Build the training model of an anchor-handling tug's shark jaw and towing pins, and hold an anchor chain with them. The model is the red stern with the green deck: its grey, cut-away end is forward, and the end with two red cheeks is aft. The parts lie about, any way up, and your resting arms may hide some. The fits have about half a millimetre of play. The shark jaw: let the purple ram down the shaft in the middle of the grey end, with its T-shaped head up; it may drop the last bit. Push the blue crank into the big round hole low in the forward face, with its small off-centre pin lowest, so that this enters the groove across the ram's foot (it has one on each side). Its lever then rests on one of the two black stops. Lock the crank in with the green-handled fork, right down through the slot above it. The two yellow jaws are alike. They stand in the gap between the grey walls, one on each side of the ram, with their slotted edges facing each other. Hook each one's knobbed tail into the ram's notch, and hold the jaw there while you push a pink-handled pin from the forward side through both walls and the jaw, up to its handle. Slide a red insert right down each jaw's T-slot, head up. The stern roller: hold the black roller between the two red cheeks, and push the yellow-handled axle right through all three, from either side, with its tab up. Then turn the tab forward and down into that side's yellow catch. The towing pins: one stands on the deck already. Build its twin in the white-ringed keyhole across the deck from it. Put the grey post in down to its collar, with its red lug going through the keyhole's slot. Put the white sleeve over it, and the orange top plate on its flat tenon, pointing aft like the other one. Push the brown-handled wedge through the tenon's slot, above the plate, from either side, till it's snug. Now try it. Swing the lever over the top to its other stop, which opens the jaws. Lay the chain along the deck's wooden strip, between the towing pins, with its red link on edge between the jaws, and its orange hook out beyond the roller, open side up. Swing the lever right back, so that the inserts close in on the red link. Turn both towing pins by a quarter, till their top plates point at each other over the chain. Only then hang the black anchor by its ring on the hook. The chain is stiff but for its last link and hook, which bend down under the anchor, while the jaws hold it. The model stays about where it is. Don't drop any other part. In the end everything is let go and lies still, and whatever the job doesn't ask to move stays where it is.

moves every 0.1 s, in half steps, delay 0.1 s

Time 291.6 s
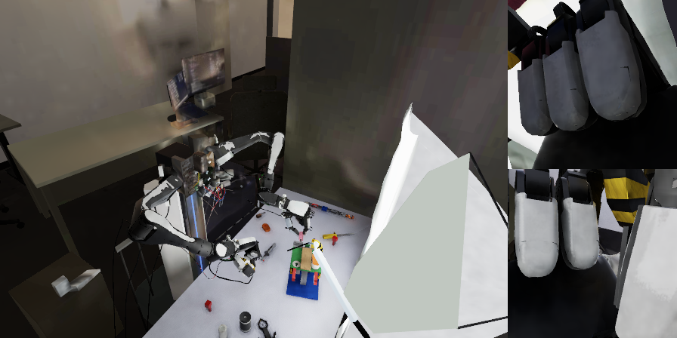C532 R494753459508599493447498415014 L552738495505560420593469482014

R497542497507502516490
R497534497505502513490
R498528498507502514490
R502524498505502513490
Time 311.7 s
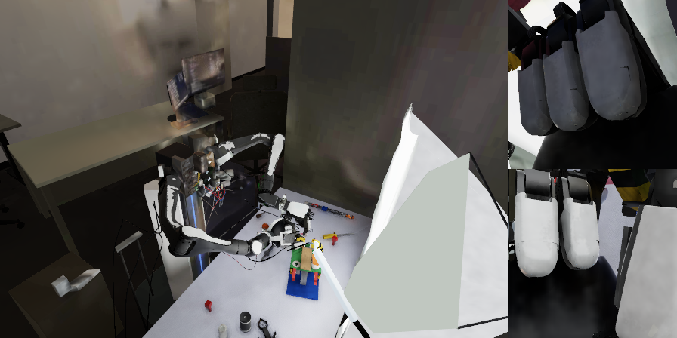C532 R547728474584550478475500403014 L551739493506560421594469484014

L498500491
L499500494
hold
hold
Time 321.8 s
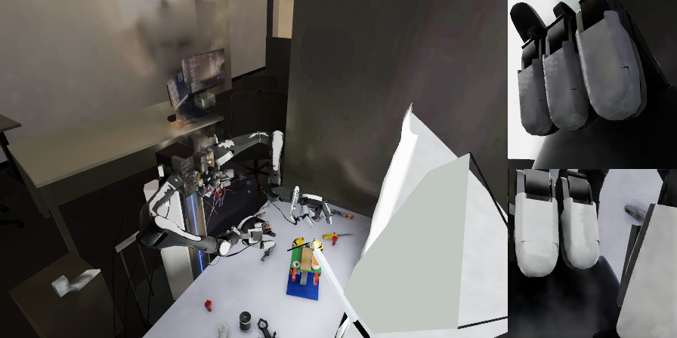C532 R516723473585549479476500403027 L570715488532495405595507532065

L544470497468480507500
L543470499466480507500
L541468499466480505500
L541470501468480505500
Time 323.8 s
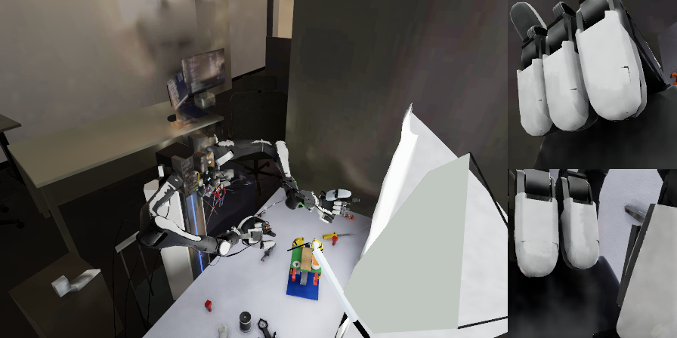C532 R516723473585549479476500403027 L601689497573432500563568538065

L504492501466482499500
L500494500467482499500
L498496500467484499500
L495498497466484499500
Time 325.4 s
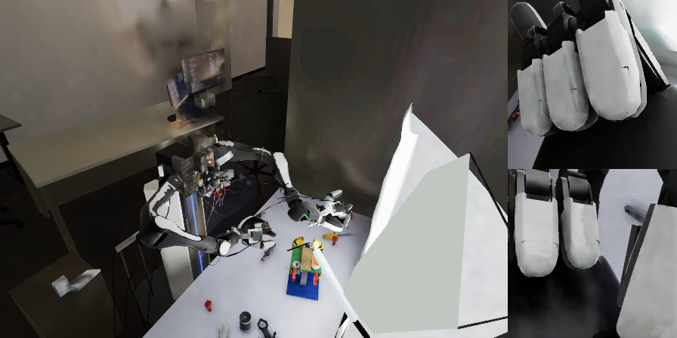C532 R516723473585549479476500403027 L594693497547475585560579490065

L474524478465484501500
L474524478465484501500
L472526478465486501500
L473526476465486501500
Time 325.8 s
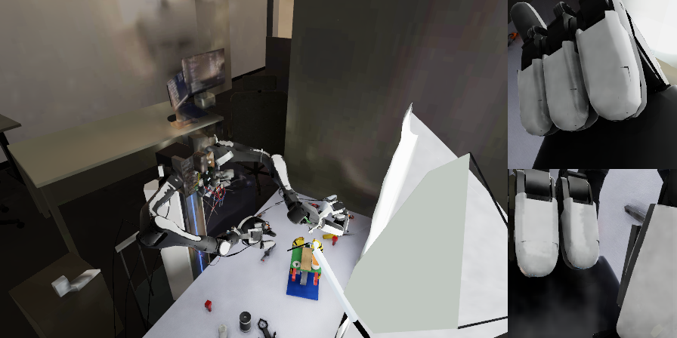C532 R516723473585549479476500403027 L589698494536497593563575478065

L475528476467484503500
L477528476467484503500
L475528476465484502500
L475526474464482504500
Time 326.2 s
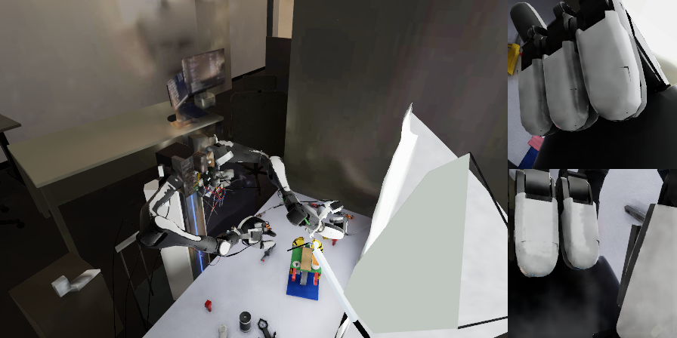C532 R516723473585549479476500403027 L584704491525521595565569468065

L477526474466482505500
L477526474466482505500
L477526474468482505500
L485514482481490504500
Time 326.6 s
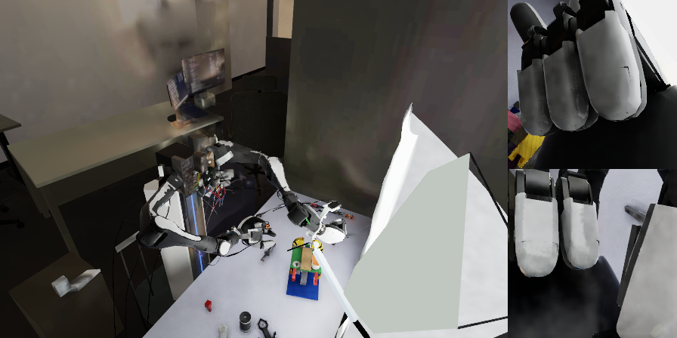C532 R516723473585549479476500403028 L580709487511544589568562461065

L489512483483490502500
L487516483479486504500
L487514483479488504500
L490506488487494501500
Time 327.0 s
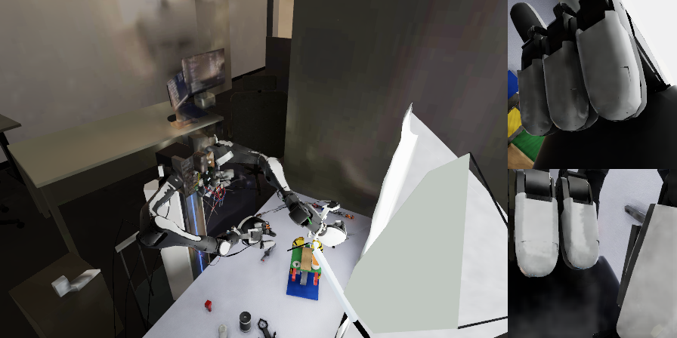C532 R516723473585549479476500403028 L578712484504554584570559459065

L492506490491494502500
L492508490489492504500
L490508488485492503500
L491508486485492503500
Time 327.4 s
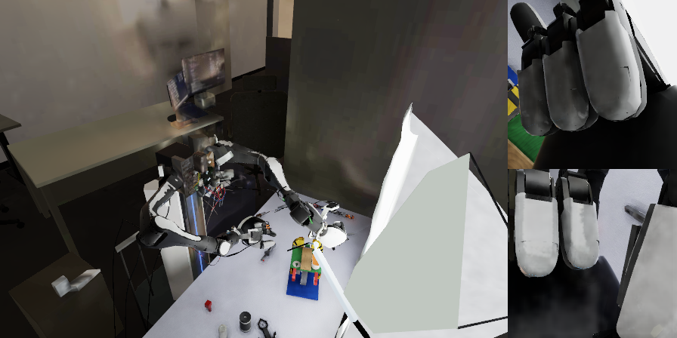C532 R516723473585549479476500403028 L576714482498562579571556458065

L492508488487492503500
L493506492491494502500
L497502495
L498500498
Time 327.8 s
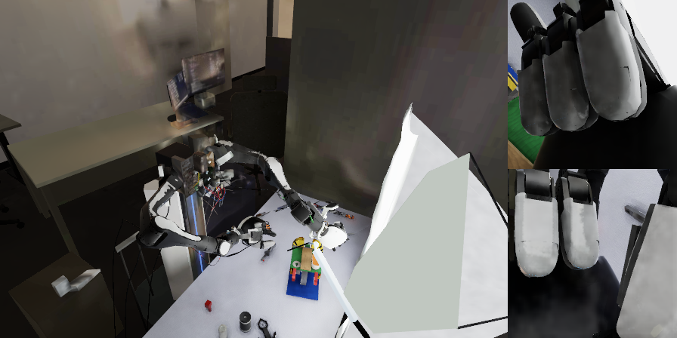C532 R516723473585549479476500403028 L575715481494567574572554457065

hold
hold
hold
hold
L490508488487490503500
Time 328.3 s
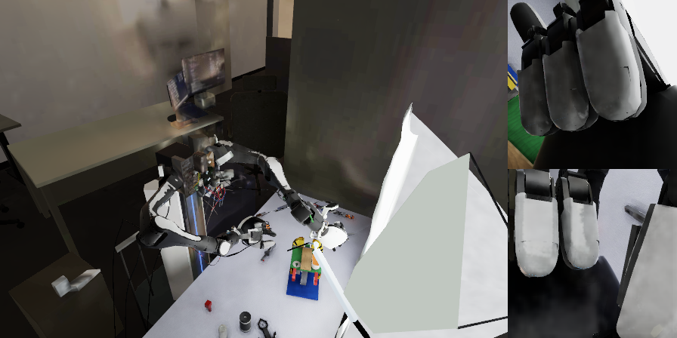C532 R516723473585549479476500403028 L575715481494567574572554457065

L484516478474482505500
L484516472470478508500
L484514472472478508500
L484510472472478508500
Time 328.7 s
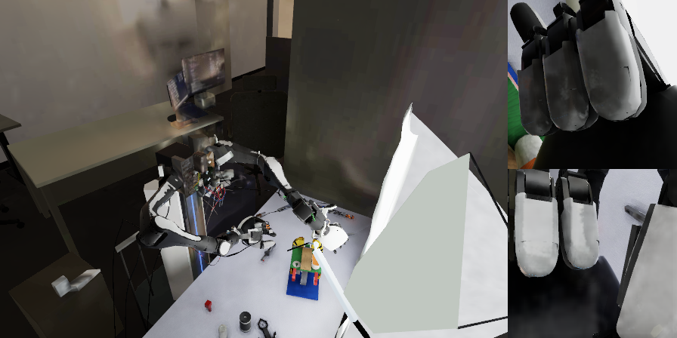C532 R516723473585549479476500403028 L572718477482578560576550457065

L484510470472478508500
L488508473471476510500
L491508477471476510500
L492508480471474510500
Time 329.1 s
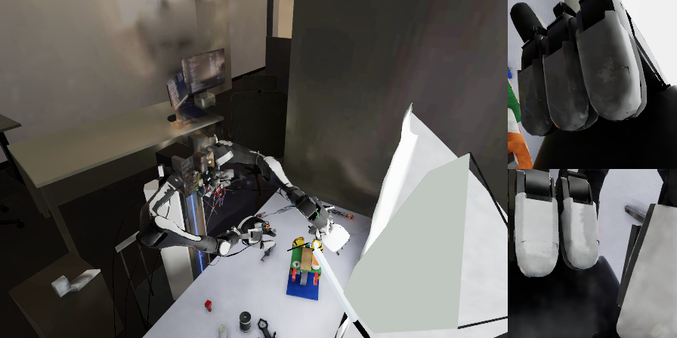C532 R516723473585549479476500403028 L569720471469587538580546461065

L492506480471476510500
L494504482473476510500
L495504485475476511500
L495506487475476511500
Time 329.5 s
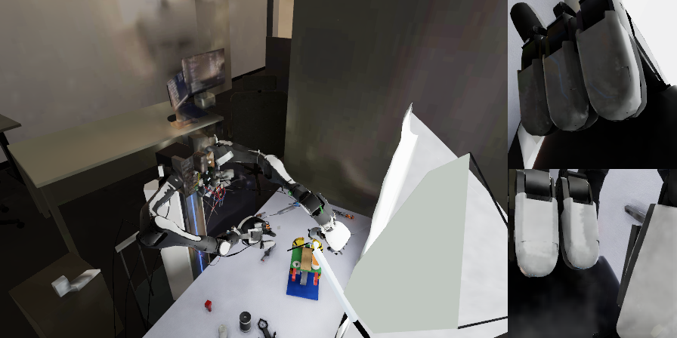C532 R516723473585549479476500403028 L566722466459590516583544466065

L496506491477478509500
L498514502486486507500
L501524506493490505500
L499532506
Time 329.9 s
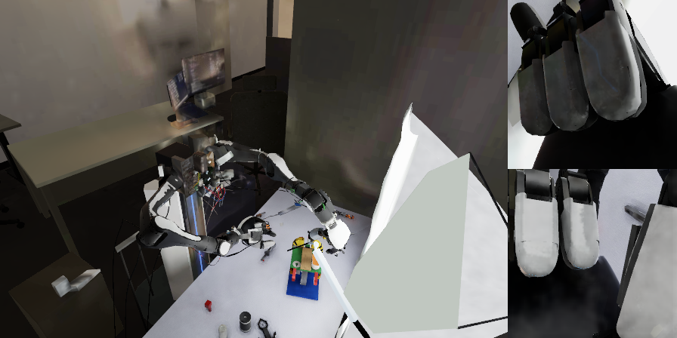C532 R516723473585549479476500403028 L565723463452587494585545472065

L495538505
L491538502
L492538500
L491526502
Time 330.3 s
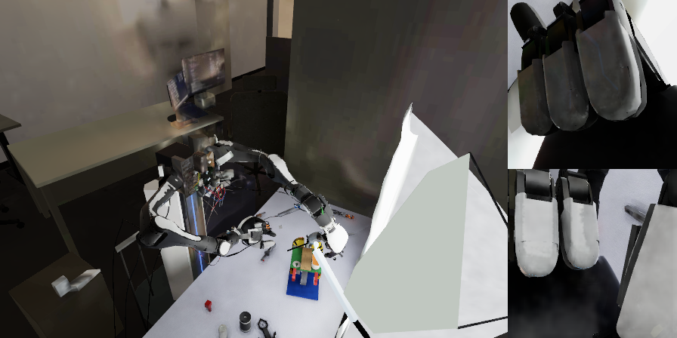C532 R516723473585549479476500403028 L563730463451587492585545473065

L492514507
L492506507
L494504507
L494504509
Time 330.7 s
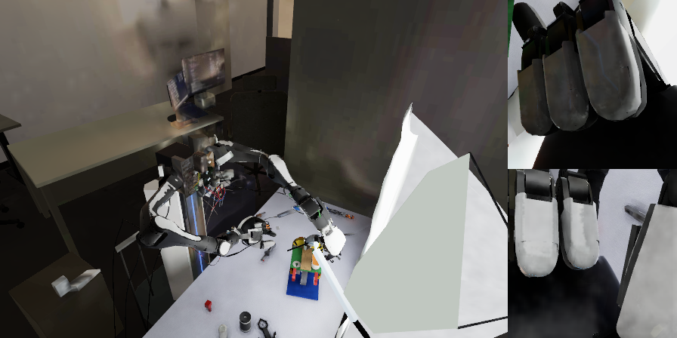C532 R516723473585549479476500403028 L562732463451587492585545472065

L490504508
L488504508
L486504509
L485504511
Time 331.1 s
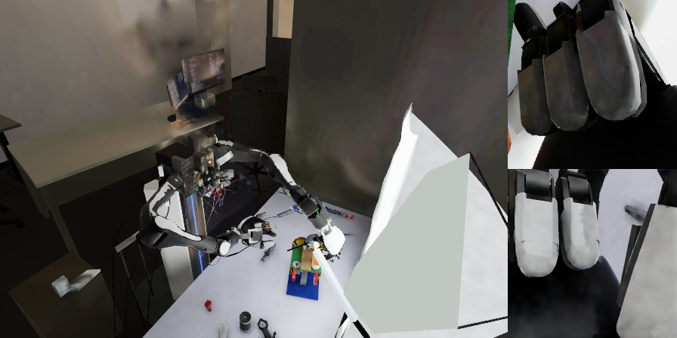C532 R516723473585549479476500403028 L561732463453588491586543472066

L483504511
L481504512
L477504511505500503500
L475504511505500505500
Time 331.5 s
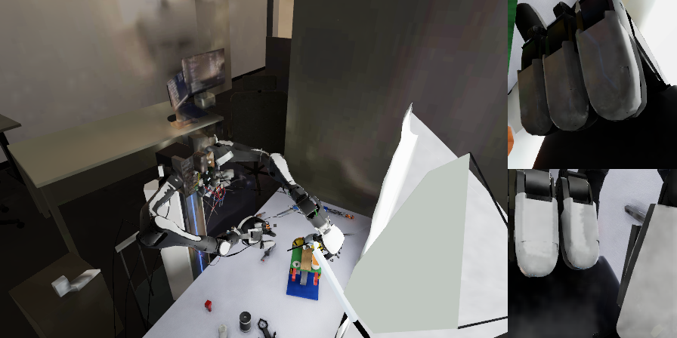C532 R516723473585549479476500403028 L561732464454588490586542472066

L473506510505500505500
L474506509505500505500
L476506509505500507500
L476506505505500507500
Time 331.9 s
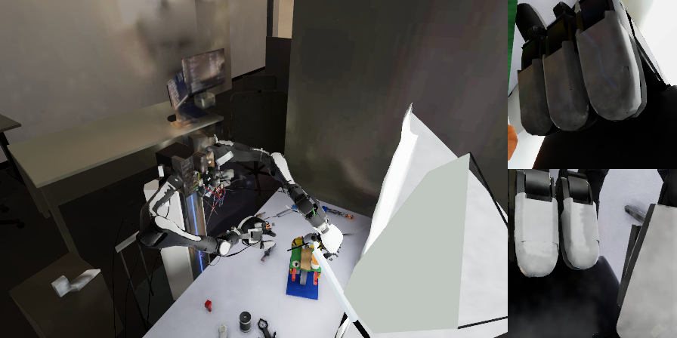C532 R516723473585549479476500403028 L560731465455589491587541472067

L476506505505500507500
L476506505505500507500
L478506505505498507500
L479506504503500507500
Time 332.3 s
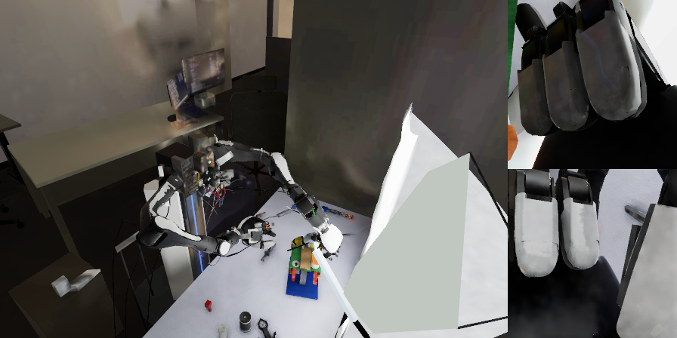C532 R516723473585549479476500403028 L560731465455589491587541472067

L482506500503500507500
L486506499
L488506497
L490506498
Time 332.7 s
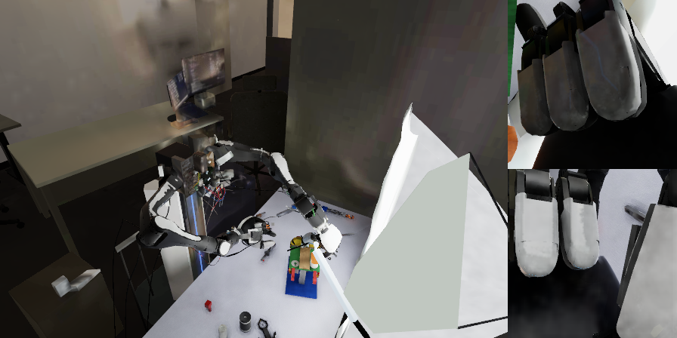C532 R516723473585549479476500403028 L559731466454588493586543473067

L490506498
L490506498
L490506498
L490506498
L490506498
L490506498
L490506498
L490506498
L490506498
L488506499
L484506499
L482506500
L482506500
L484504500
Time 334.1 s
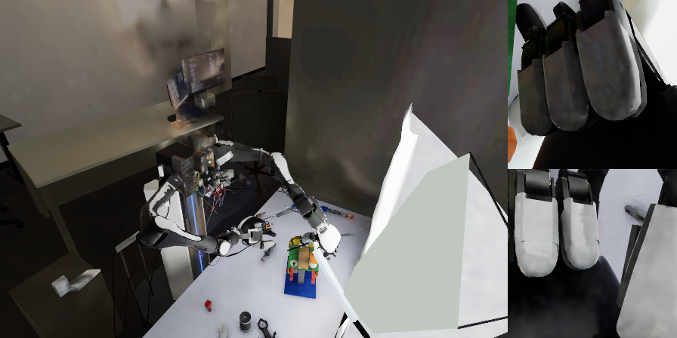C532 R516723473585549479476500403028 L558731466453588493586543473067

L486504499
L488504499
L488504499
L490504500
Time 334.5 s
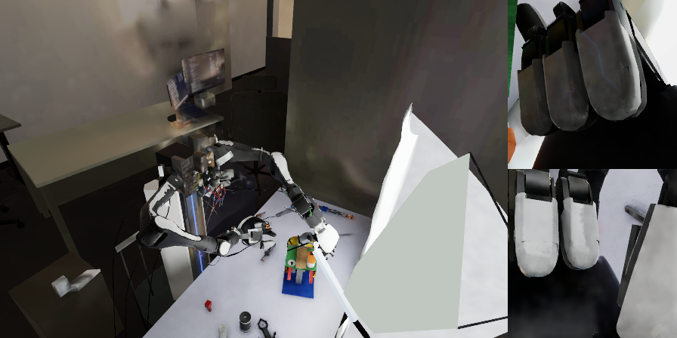C532 R516723473585549479476500403028 L556731466453588493586544473067

L494504499
L497504497
L497504497
L497504497
L497504497
L497504497
L497504497
L497504497
L497504497
L497504497
L497502497
L497502497
L501504494
L504504491498502502500
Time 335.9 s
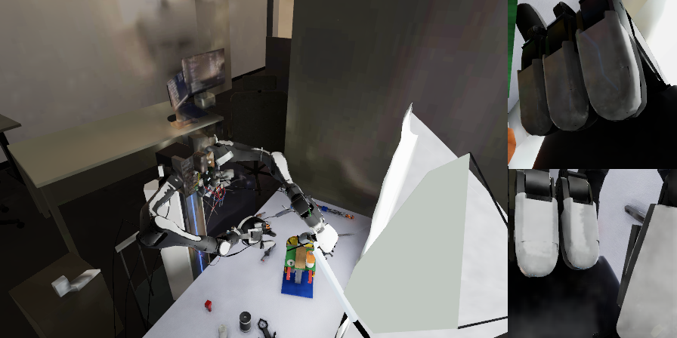C532 R516723473585549479476500403028 L555731466453588493586544473067

L511500488
L518498485
L519492486
L521488486495502495500
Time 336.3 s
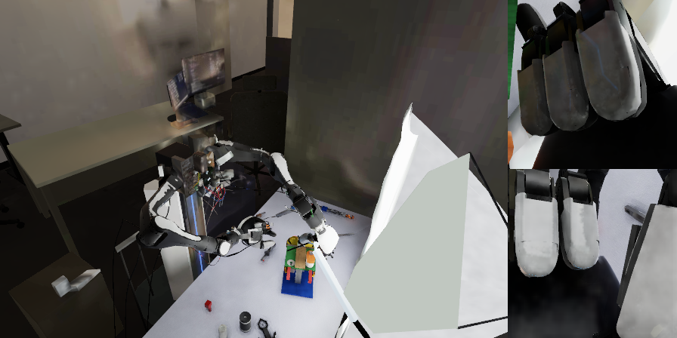C532 R516723473585549479476500403028 L555732466450586494584547473067

L523468491495500493500
L524450495495500493500
L522436493495500493500
L521430490493500492500
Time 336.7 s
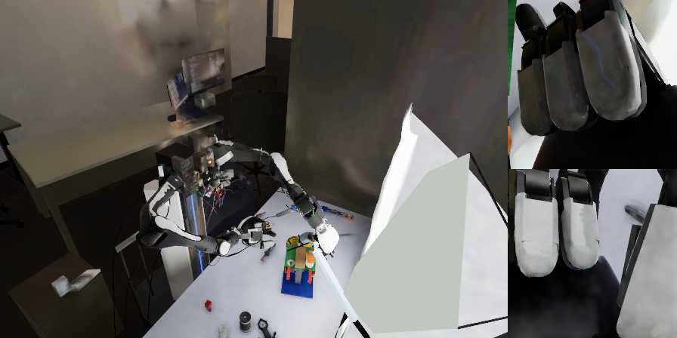C532 R516723473585549479476500403028 L555729466449586495583548473068

L521450490493500492500
L534474495497500487500
L542486503499498485500
L544486506497498485500
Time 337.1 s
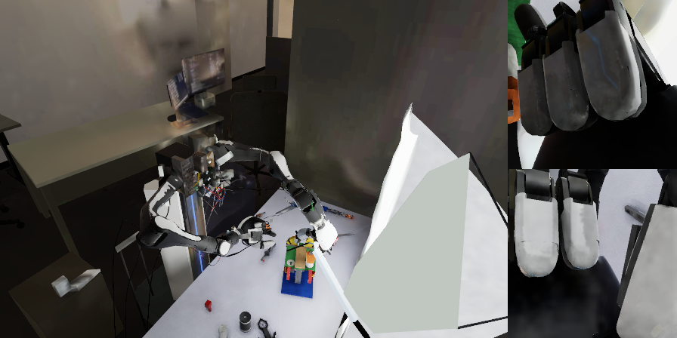C532 R516723473585549479476500403028 L551723463446584494581551471068

L548486506497498485500
L548486506497498485500
L536488506498498489500
L522490503499498494500
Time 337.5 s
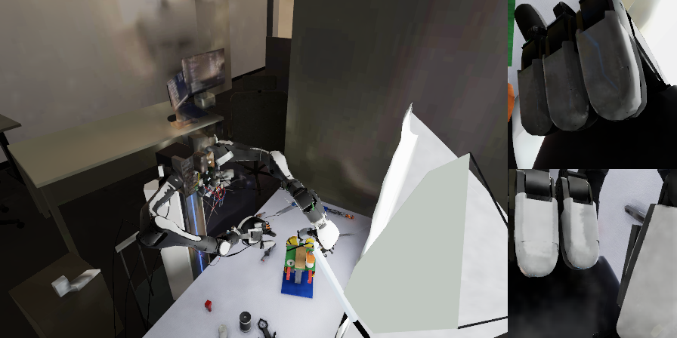C532 R516723473585549479476500403028 L554723464449586494583547471068

L512494501
L504498499
hold
hold
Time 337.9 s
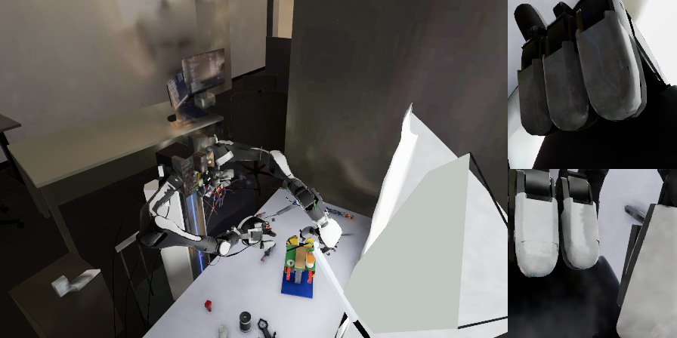C532 R516723473585549479476500403028 L557722464451587494584546472068

hold
R484508490501502506509
R467514481504502511509
R452520465505504515508
R444522455504506517507
R452518459503506515506
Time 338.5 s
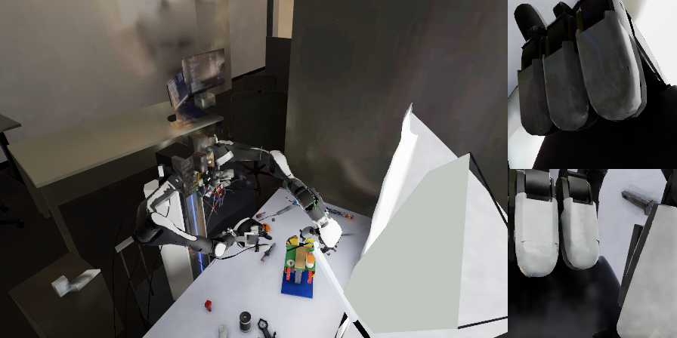C532 R510726469580556479474502404032 L557722464451587494584546472068

R450516458503504515505
R444518457504504517500
R442518455504504517500
R443516451503506515500
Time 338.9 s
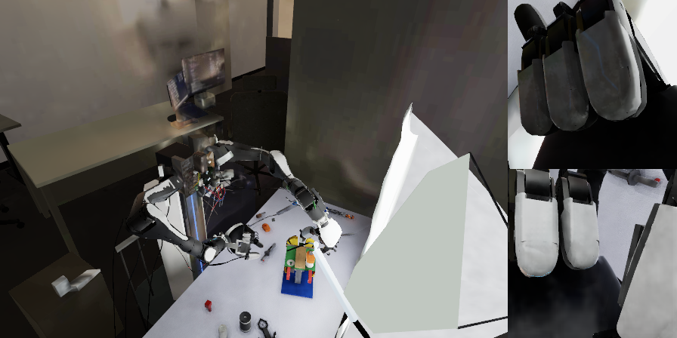C532 R502729463574565480471503404033 L557722464451587494584546472068

R444516449503506515500
R444518447504506517500
R444518447504506517500
R443518444502506517500
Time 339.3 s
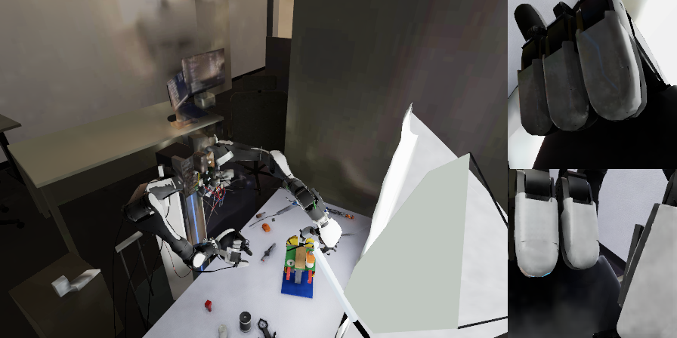C532 R490733454564574481468504405033 L557722464451587494584546472068

R444518449502506517500
R443518451502504517500
R441520450504504517500
R445518451504504517500
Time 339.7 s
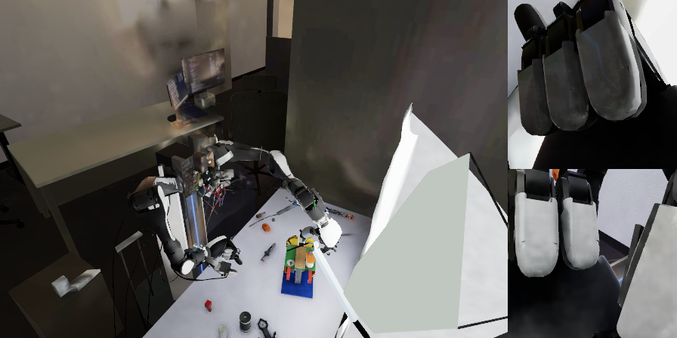C532 R479736446555581482465504407033 L557722464451587494584546472068

R443522453504506517500
R440524454504506519500
R442526458506504520500
R446526457506504520500
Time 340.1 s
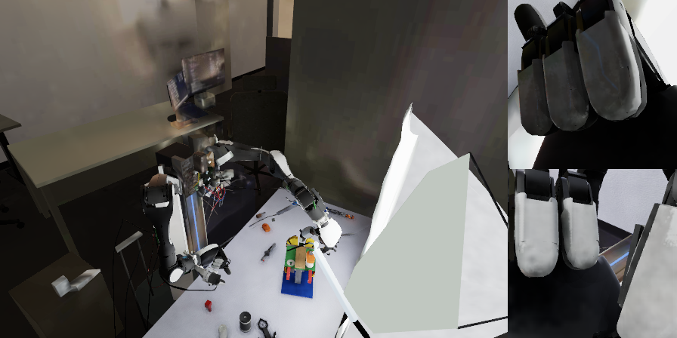C532 R468740437544588484461503408033 L557722464451587494584546472068

R446528457508506520500
R451528461506504520500
R467520474503502513500
R476520480504502511500
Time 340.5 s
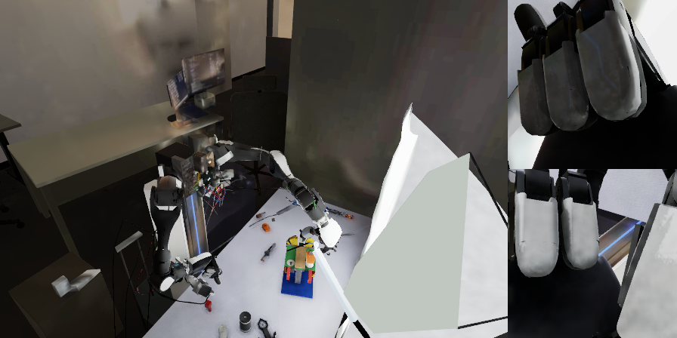C532 R459744430532594487458502409033 L557722464451587494584546472068

R477522485505504513500
R479522483503502513500
R483518486504502511500
R486514489502502509500
